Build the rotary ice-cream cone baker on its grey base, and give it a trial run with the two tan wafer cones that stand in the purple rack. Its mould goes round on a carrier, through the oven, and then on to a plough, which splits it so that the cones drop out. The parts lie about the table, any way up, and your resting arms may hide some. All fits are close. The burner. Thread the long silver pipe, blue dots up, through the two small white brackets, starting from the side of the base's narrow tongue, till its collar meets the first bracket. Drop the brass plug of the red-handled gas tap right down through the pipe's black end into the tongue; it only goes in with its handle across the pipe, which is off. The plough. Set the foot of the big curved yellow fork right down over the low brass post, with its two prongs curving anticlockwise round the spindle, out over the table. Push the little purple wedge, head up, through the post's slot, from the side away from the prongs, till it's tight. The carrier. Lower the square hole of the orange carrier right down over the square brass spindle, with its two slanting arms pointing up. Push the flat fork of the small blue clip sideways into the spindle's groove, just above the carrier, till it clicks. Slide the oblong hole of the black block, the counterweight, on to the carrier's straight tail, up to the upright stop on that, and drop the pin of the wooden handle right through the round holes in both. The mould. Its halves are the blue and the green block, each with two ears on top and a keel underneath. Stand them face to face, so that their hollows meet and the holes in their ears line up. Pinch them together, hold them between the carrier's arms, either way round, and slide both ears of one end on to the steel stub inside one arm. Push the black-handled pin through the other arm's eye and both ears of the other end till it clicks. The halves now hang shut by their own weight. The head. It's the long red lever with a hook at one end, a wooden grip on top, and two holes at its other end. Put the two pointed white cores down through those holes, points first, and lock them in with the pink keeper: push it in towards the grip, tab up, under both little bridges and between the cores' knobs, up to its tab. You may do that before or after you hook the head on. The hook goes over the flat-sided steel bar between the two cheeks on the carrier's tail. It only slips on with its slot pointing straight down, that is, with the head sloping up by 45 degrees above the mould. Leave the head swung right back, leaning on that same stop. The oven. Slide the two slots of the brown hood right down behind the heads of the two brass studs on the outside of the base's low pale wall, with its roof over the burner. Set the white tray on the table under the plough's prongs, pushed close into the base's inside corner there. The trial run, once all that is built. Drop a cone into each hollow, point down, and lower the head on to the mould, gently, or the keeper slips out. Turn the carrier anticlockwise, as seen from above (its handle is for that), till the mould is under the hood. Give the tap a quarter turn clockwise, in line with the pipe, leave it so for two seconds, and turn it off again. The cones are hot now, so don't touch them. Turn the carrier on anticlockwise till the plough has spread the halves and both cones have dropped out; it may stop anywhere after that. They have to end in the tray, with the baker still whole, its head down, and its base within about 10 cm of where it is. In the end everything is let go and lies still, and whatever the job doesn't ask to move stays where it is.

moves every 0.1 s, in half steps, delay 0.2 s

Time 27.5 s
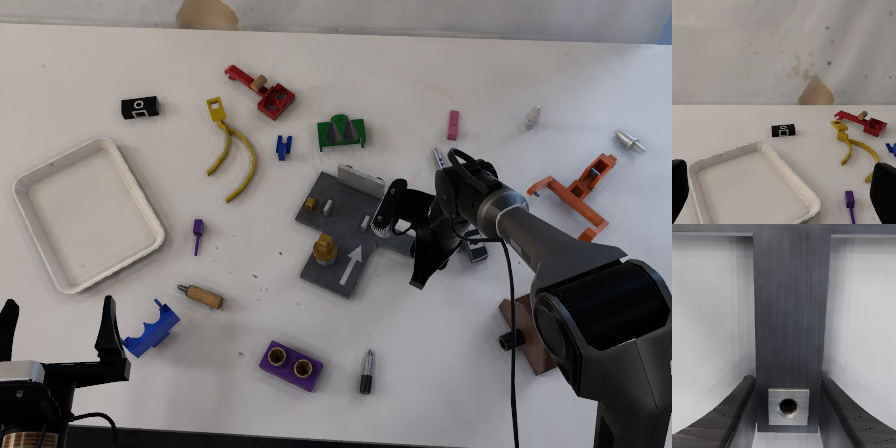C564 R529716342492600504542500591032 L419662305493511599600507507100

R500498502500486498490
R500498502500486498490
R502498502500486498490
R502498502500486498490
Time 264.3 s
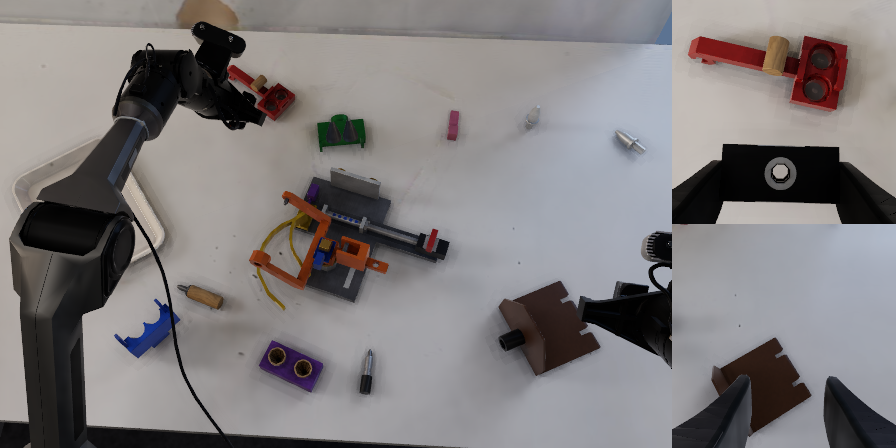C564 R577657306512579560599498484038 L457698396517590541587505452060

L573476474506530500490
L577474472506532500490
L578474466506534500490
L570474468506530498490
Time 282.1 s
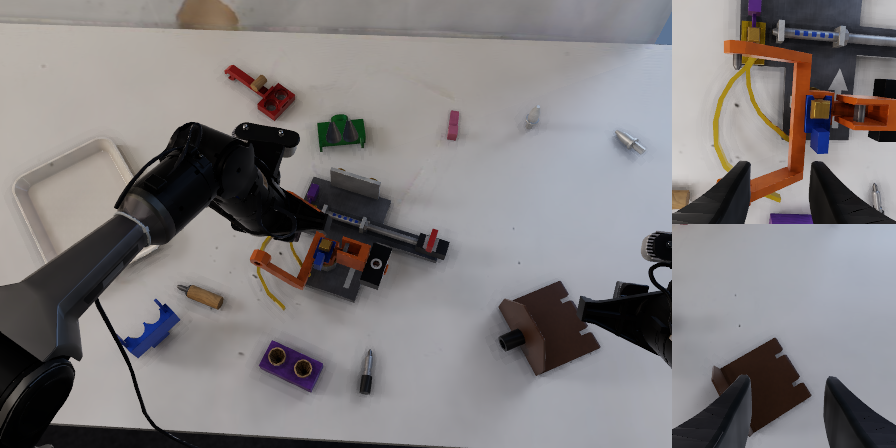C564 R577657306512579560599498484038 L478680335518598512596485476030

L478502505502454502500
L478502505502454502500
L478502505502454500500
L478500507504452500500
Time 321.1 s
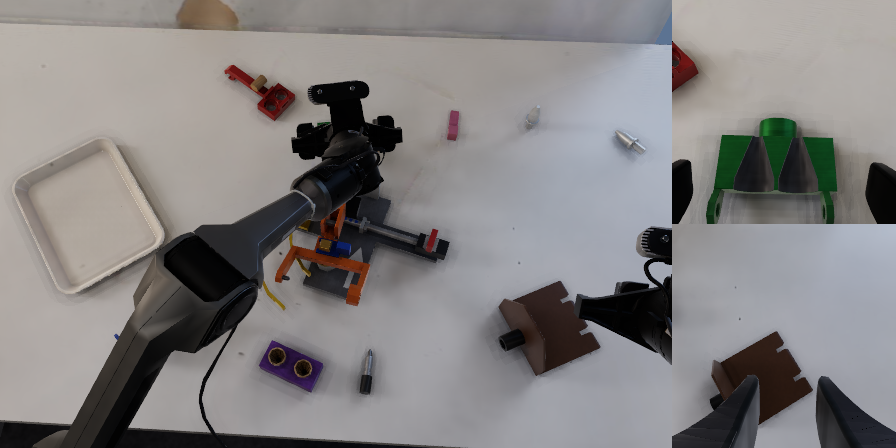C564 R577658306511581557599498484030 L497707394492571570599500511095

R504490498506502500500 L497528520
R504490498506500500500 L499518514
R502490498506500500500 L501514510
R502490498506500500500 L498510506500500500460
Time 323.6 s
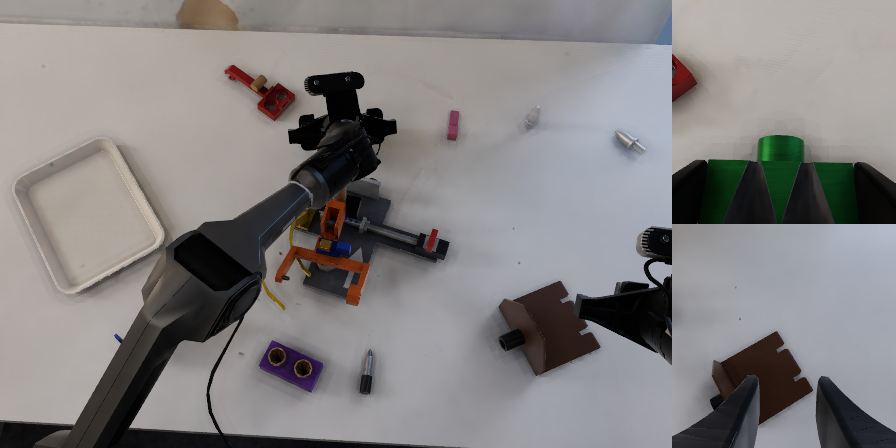C564 R577658306511581557599498484030 L496709398491572568599501512078

R502490498506502500500 L502472506
R502490498506502500500 L504472506
R502490498506502500500 L502472506
R502490498506502500500 L502472506
R502490498506502500500 L502472506
R502490498506502500500 L502472506
R504490498506502500500 L502474504
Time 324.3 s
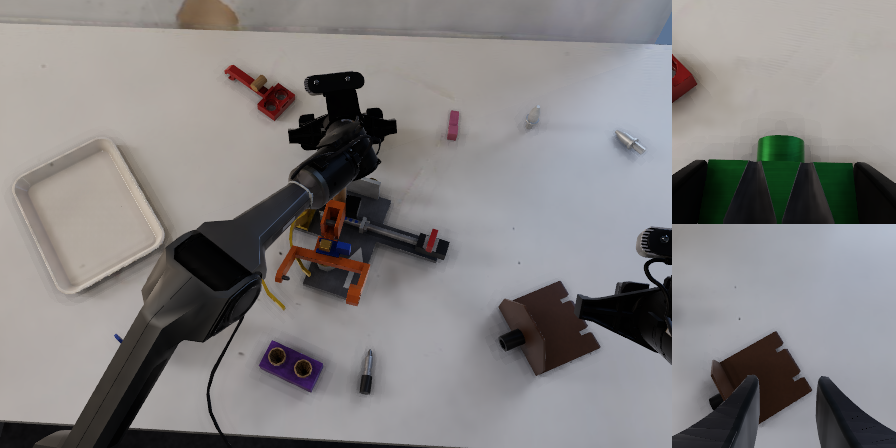C564 R577658306511581557599498484030 L496709398491572568599501512078

R504490498506502500500 L504476504
R504490498506502500500 L502482504
R502492498506502500500 L502488502
R502490498506502500500 L502488502
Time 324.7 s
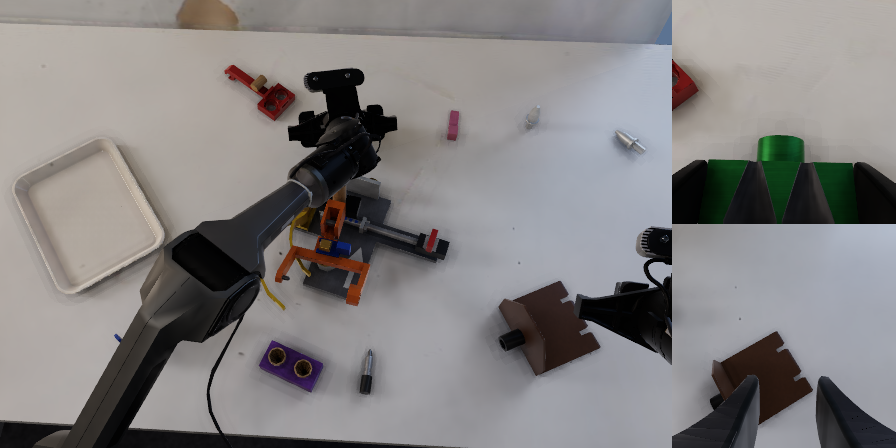C564 R577658306511581557599498484030 L496707398492572569599500511078

R504490498506502500500 L502488502
R504490498506502500500 L502488502
R504490498506502500500 L502490502
R502490498506502500500 L502488502
R502490498506502500500 L502490502
R504490498506502500500 L502490502
R504490498506502500500 L502492502
R504490498506500500500 L502492502
R502490498506500500500 L502492502
R502490498506502500500 L500492502
R502490498506502500500 L500494500
R502492498506502500500 L500494500
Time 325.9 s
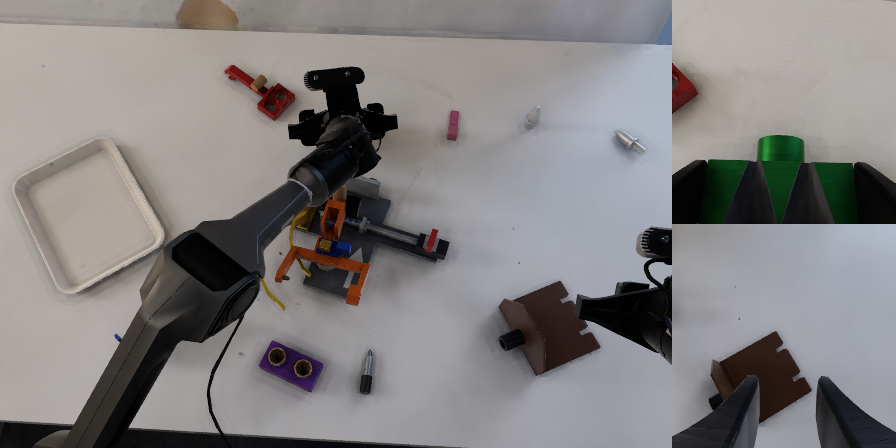C564 R577658306511581557599498485030 L496706398492571569599500511078

R502490498506502500500 L500494500
R502490498506502500500
R504490498506502500500
R504490498506502500500
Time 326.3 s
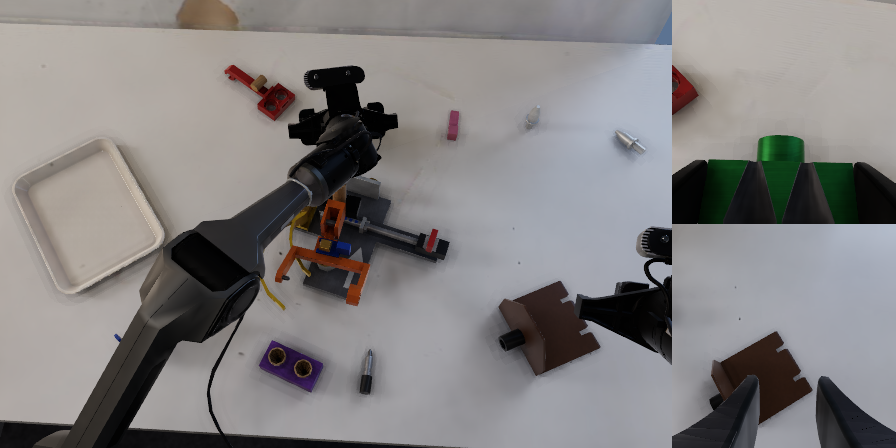C564 R577658306511581557599498484030 L496706398492571570599500511078

R504490498506502500500
R502490498506502500500
R502490498506502500500
R504490498506502500500
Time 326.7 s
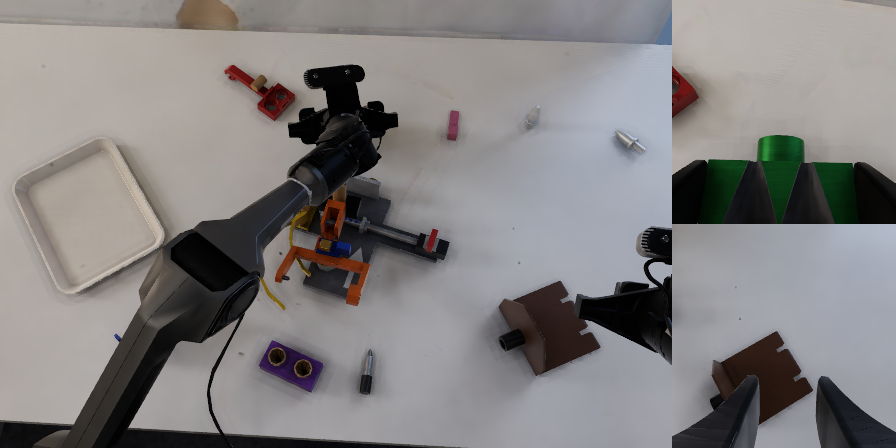C564 R577658306511581557599498484030 L496705398492571570599500511078

R504490498506502500500
R504490498506502500500
R502492498506500500500
R502492498506500500500
R502490498506502500500 L478496503498502508490
R504490498506502500500 L456492506497502514490
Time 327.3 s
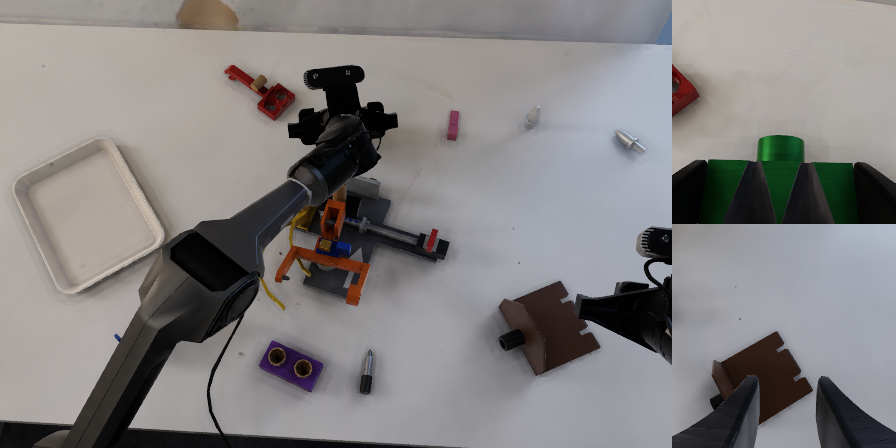C564 R577658306511581557599498485030 L496705398492571570599500511078

R502490498506502500500 L432488508493504522490
R502490498506502500500 L414484509491504526490
R502490498506502500500 L416486506491504526490
R504492498506502500500 L416490500489504527490
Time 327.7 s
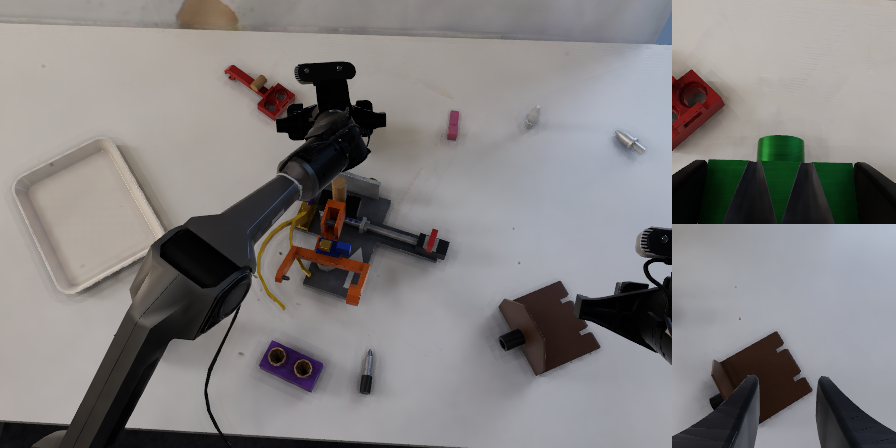C564 R577658306511581557599498484030 L487703399487572568599510509078

R504490498506502500500 L416494494487504527490
R504490498506502500500 L413496493486504529490
R502490498506502500500 L411496489486504529490
R502490498506502500500 L409496485483504527490
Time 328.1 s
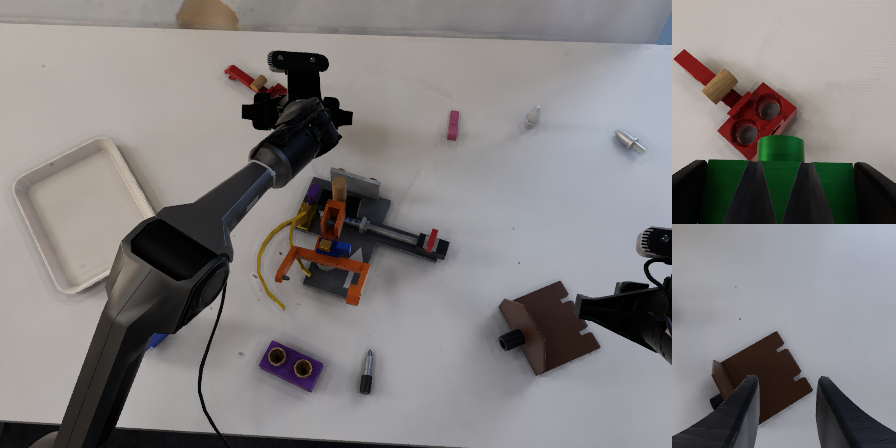C564 R577658306511581557599498484030 L474701399478574564597524505078

R504490498506502500500 L409498483483506527490
R504490498506502500500 L409498481481506527490
R504490498506502500500 L411498477481506527490
R502490498506502500500 L413498475479506527490
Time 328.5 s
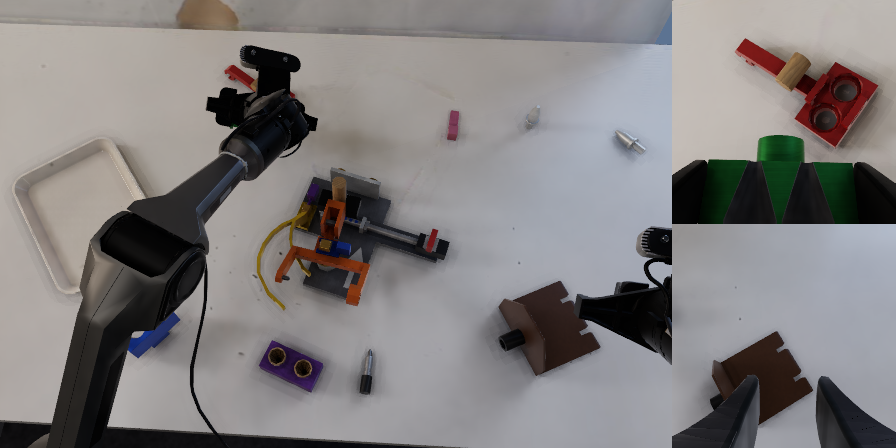C564 R577658306511581557599498484030 L459700397470576558593538499078

R502490498506502500500 L412500471479506525490
R504490498506502500500 L412500467479506525490
R504490498506502500500 L414500464479506523490
R504490498506500500500 L416498462477506523490
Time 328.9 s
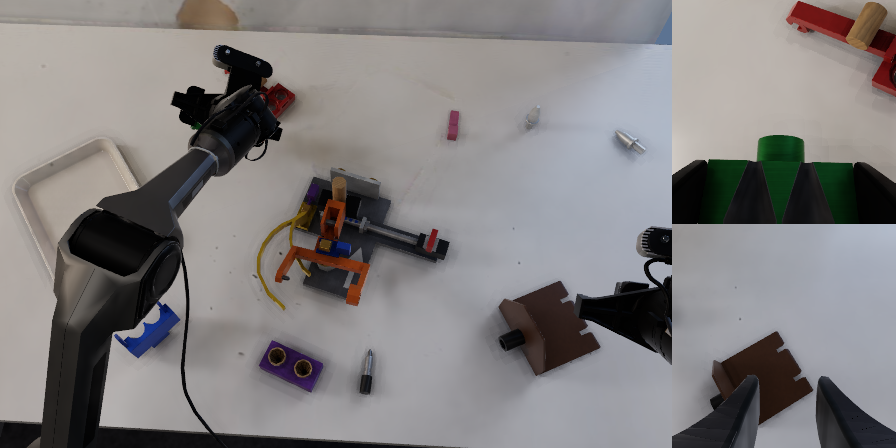C564 R577658306511581557599498484030 L445700393462577551587549490078

R502490498506500500500 L416498460475506523490
R502490498506502500500 L418498456475506523490
R502490498506502500500 L419500452475506521490
R502490498506502500500 L419500448473506519490
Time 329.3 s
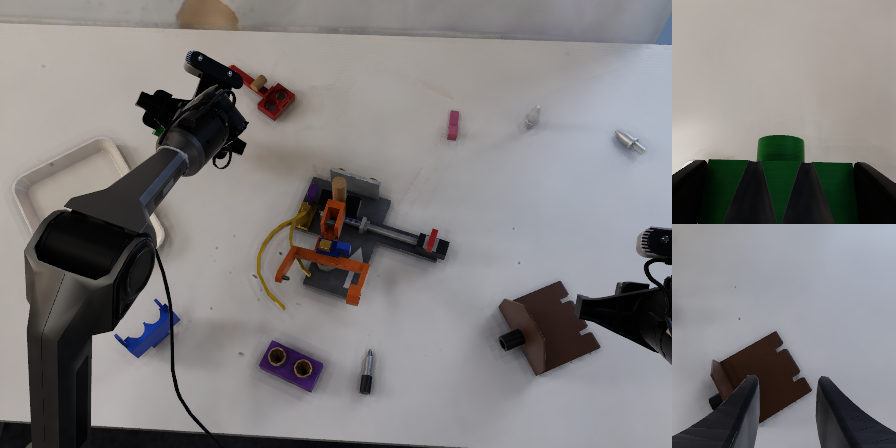C564 R577658306511581557599498485030 L431699387455578544580557480078

R502490498506502500500 L421500448473506519490
R502492498506502500500 L423500446473506519490
R504490498506502500500 L425502442473506517490
R504490498506502500500 L427502440471506518490
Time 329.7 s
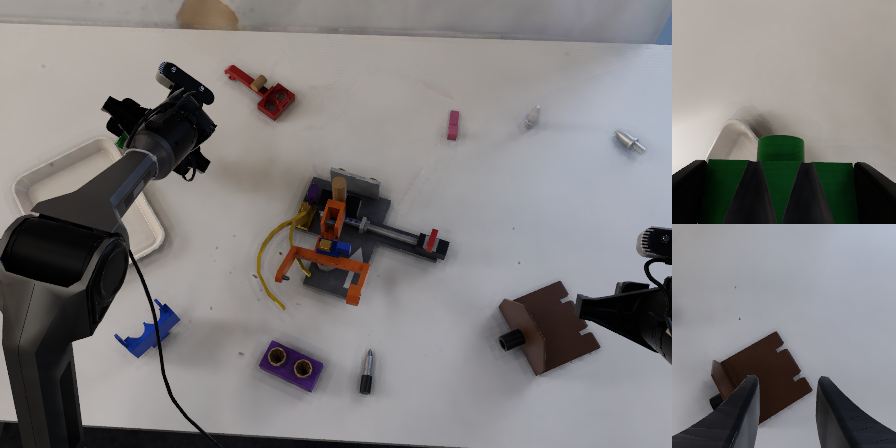C564 R577658306511581557599498484030 L419698379449579535573561469078

R504490498506502500500 L429500438471506518490
R502490498506502500500 L430500434469506516490
R502490498506502500500 L432500431469506516490
R504490498506502500500 L432500429469506514490
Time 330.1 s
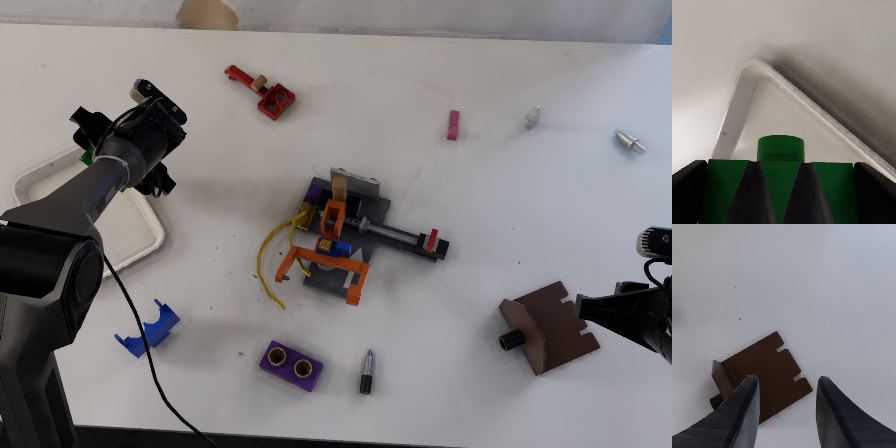C564 R577658306511581557599498484030 L408697370445579526567561457078

R504492498506502500500 L436500425469506514490
R504490498506502500500 L438500425467506514490
R502490498506500500500 L440500423467506512490
R502490498506500500500 L442500421466506510490
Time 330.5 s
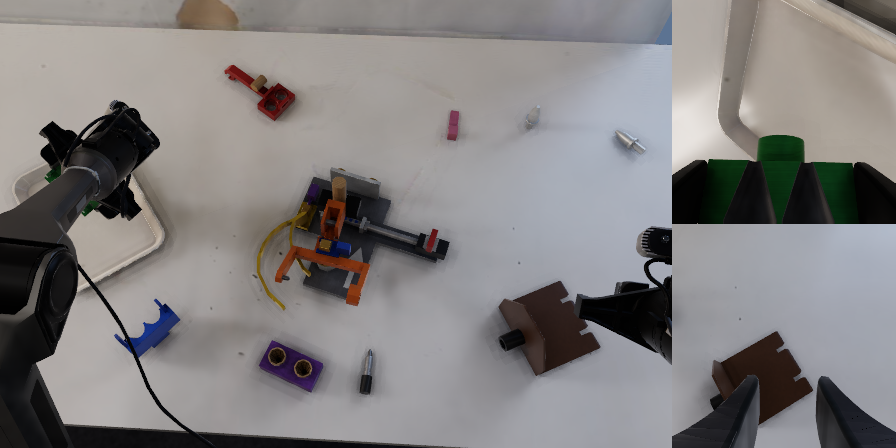C564 R577658306511581557599498484030 L398696359441579517561557445078

R502490498506500500500 L446502419466506510490
R504490498506502500500 L450504417464506508490
R504490498506502500500 L453506414462506508490
R502490498506502500500 L456506416464506506490
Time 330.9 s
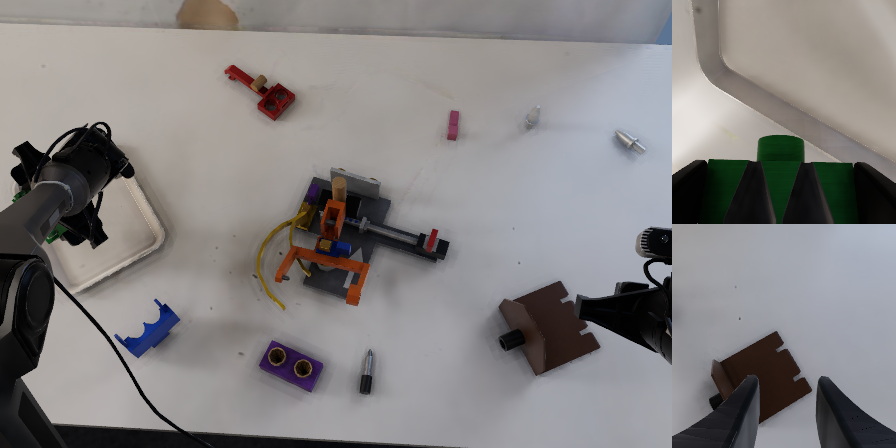C564 R577658306511581557599498485030 L389696347438578507556550434078

R502492498506502500500 L461512412464506504490
R502490498506502500500 L465518410462506504490
R504490498506502500500 L472518417464504504490
R504490498506502500500 L476522417462502502490
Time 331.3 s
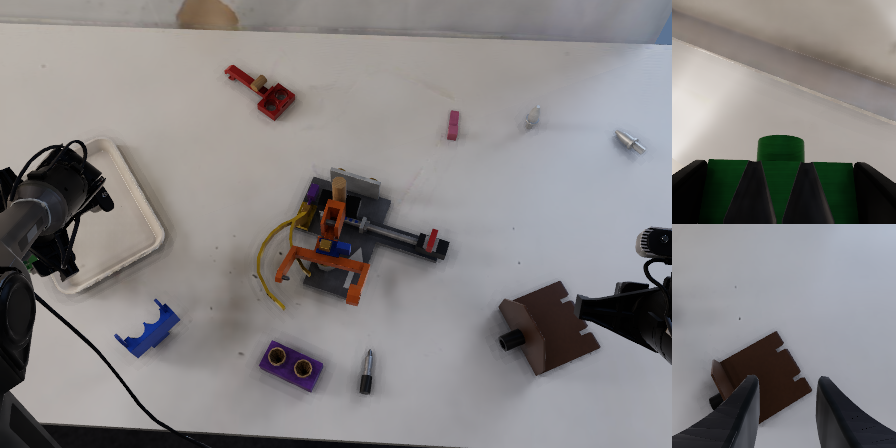C564 R577658306511581557599498485030 L383697334437578496552539424078

R504490498506502500500 L477524413460502502490
R502490498506502500500 L482522419464502500490
R502490498506502500500 L483522413462502500490
R502490498506502500500 L485522413462502498490
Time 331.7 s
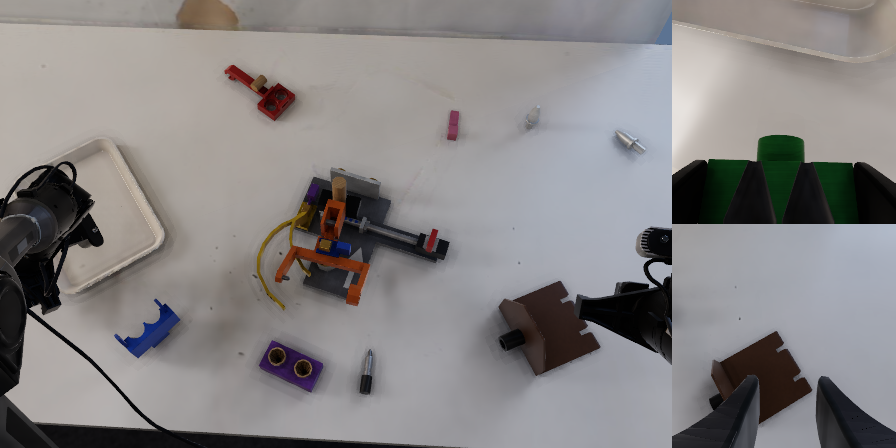C564 R577658306511581557599498485030 L380700322437576484551525417078

R504492498506502500500 L488520417462502500490
R504490498506502500500 L490522426468502500490
R504490498506502500500 L493522438472500499490
R502490498506502500500 L493522446476500499490
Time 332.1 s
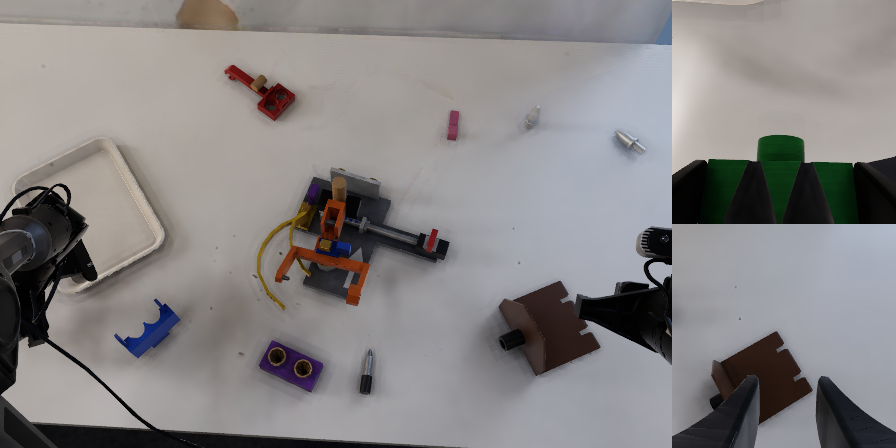C564 R577658306511581557599498484030 L378703311438574474549511414078

R502490498506502500500 L494518460480500499490
R504490498506502500500 L497524472484500501490
R504490498506502500500 L499528480488500501490
R504490498506502500500 L499530484490500501490
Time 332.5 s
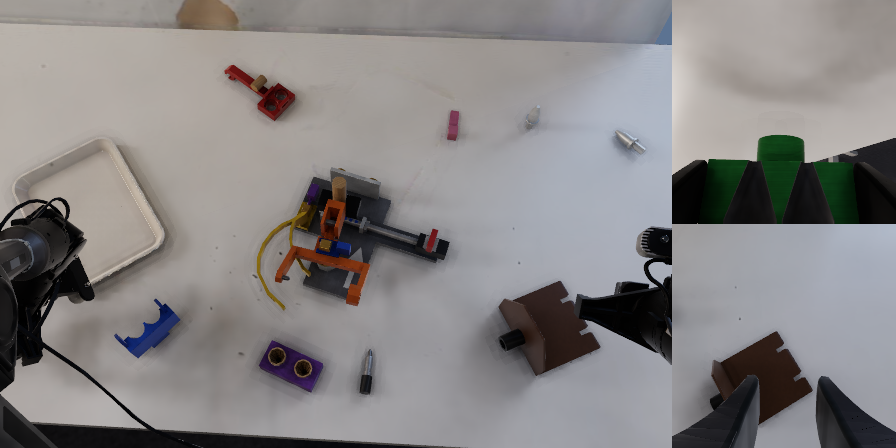C564 R577658306511581557599498484030 L377705306438573469549505413078

R502492498506502500500 L499526484490500501490
R502490498506502500500 L499526484490498501490
R502490498506502500500 L499526484490498501490
R504490498506502500500 L499524484490498501490
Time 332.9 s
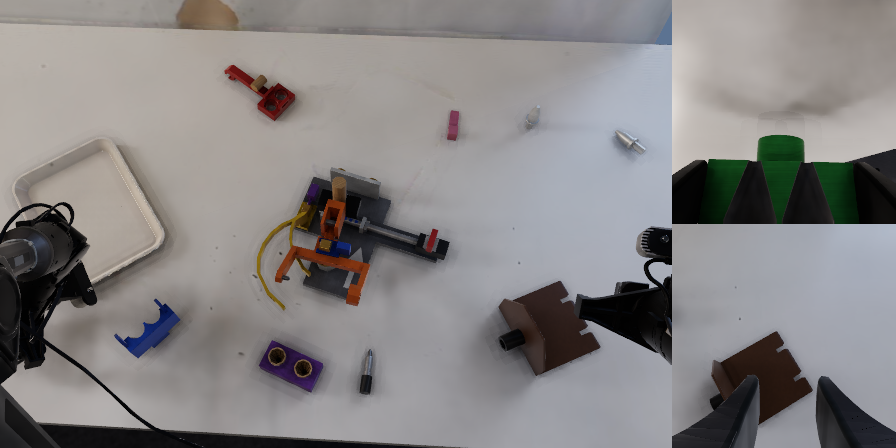C564 R577658306511581557599498484030 L377708306438573469548504413078

R504492498506502500500 L499520484492498502490
R504490498506502500500 L499516482492498502490
R502490498506502500500 L499512482490498503490
R502490498506502500500 L501510482490498501490
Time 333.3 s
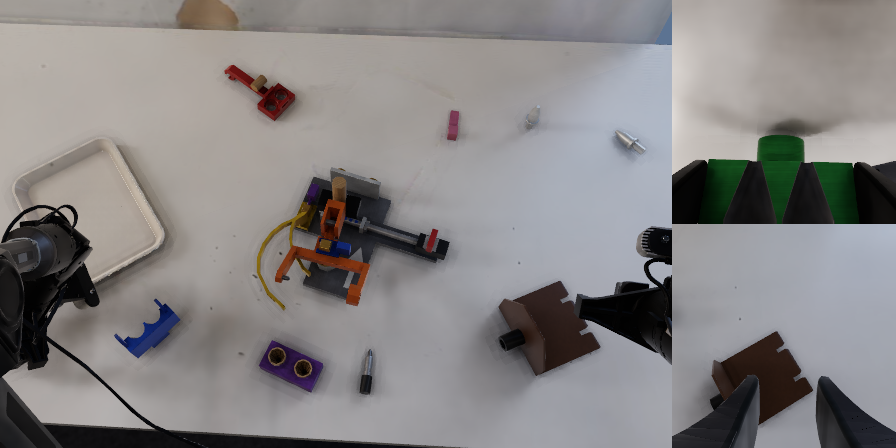C564 R577658306511581557599498484030 L377710306438573470549505413078

R504490498506502500500 L501510482490498501490
R504490498506502500500 L501510484490498501490
R504490498506500500500 L501510484490498501490
R502490498506500500500 L501510484490498501490
R502490498506500500500 L501510484490498501490
R502490498506502500500 L501508484490498501490
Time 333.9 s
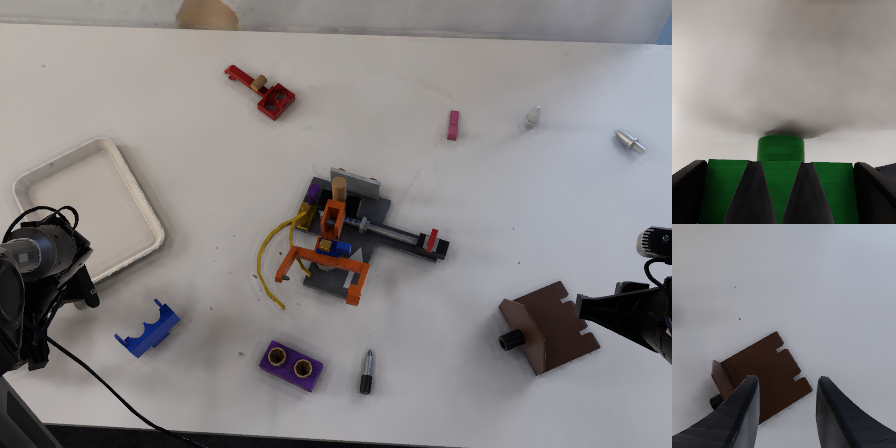C564 R577658306511581557599498485030 L377710306438573469549504413078

R502490498506502500500 L499506486492498500490
R502490498506502500500 L499506488494500500490
R502492498506502500500 L501506490
R502490498506502500500 L501506490
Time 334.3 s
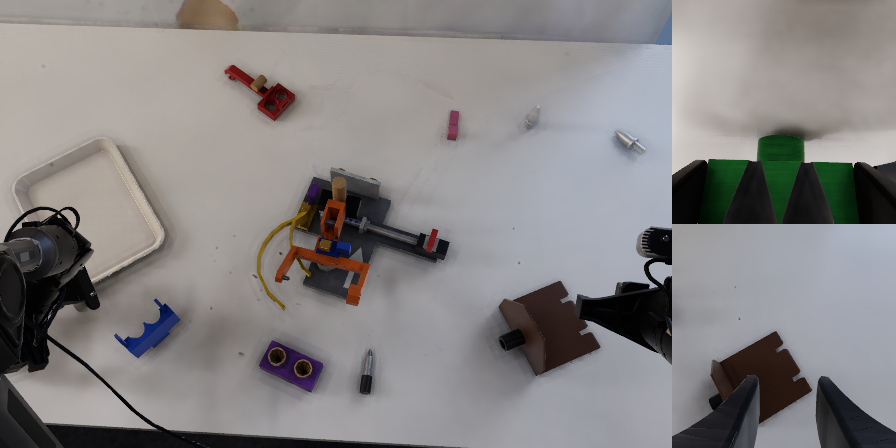C564 R577658306511581557599498484030 L377711305438572468549503413078

R502490498506502500500 L501504490
R504490498506502500500 L501504490
R504490498506502500500 L499506490
R504490498506502500500 L499506488
R502490498506502500500 L499504488
R502492498506502500500 L501506490
R504490498506502500500 L501506490
R504490498506502500500 L500502494
R504490498506502500500 L500500496
R502490498506502500500 L500502496494498500514
R502492498506502500500 L500502496496498500510
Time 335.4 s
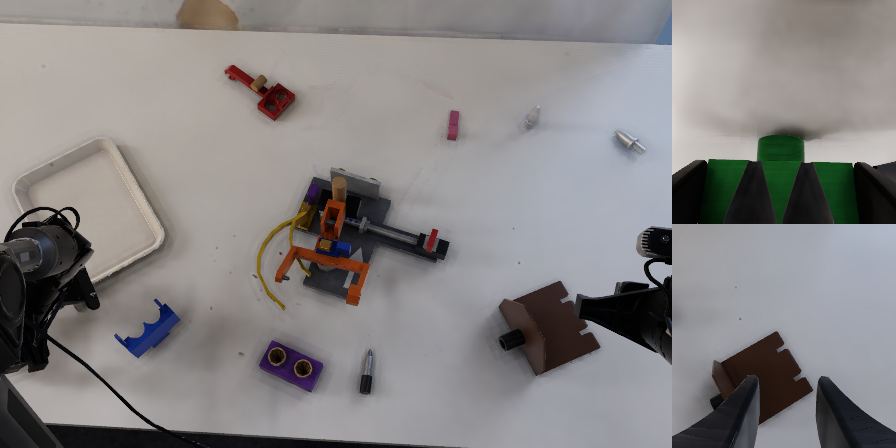C564 R577658306511581557599498484030 L377711305438572468549503413078

R502490498506502500500 L500500496496498500507
R504490498506502500500
R504490498506500498500
R504490498506500498500
